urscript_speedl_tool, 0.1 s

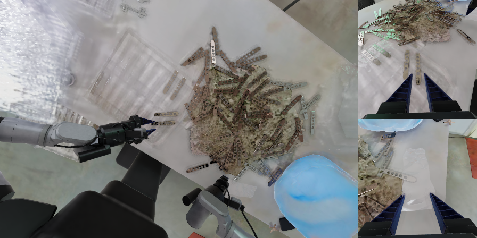R 242 722 -472, 62 76 -20, -31 0 -95, 68. L -112 700 -156, 77 64 4, 5 1 -100, 34. Camera 756, 0 98 -18, 100 0 0

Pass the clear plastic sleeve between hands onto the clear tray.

speedl(in_tool([-0.017, 0.002, -0.033, 0.00, 0.00, 0.00]), a=5) # right
rq_move(190) # right
speedl(in_tool([0.000, 0.000, 0.000, 0.00, 0.00, 0.00]), a=5) # left
rq_move(171) # left
